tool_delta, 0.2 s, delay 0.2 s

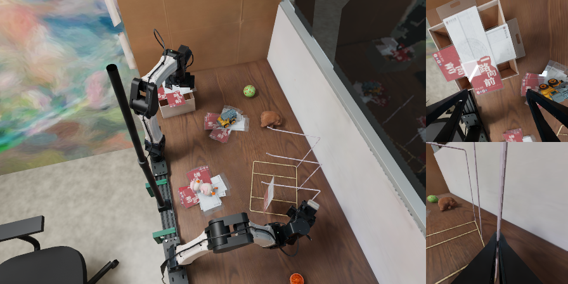R 384 1092 388, 60 16 78, 79 1 -61, 3. L -158 1048 961, -1 98 22, 100 1 0, 91. Camera 1240, 0 85 52, 100 0 0

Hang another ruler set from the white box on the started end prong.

R500500500500500500497 L551467523503485479501
